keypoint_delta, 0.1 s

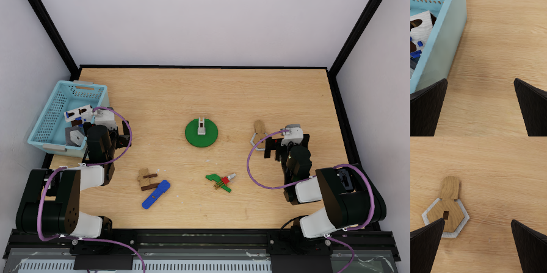R 281 882 493, -1 23 97, 99 -11 3, 89. L -325 872 520, -14 36 92, 99 9 12, 89. Camera 963, 1 87 50, 100 -1 0

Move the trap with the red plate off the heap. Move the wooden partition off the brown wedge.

R498497497493511493491502504 L506499499502512494502514495
